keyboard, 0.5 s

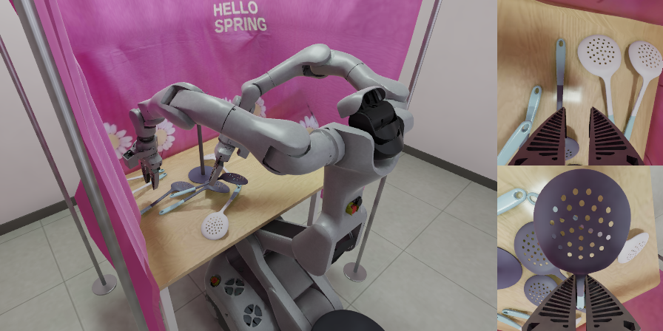R -154 784 1027, -40 88 -24, 17 -19 -97, 14. L -408 796 1029, -12 98 13, -74 -18 65, 43. Camera 897, 0 57 83, 100 0 0

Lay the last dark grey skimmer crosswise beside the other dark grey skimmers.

R> a51 f16 s48 i4 q12 j5 x14 L> a33 f10 w15 i3 q3 j5
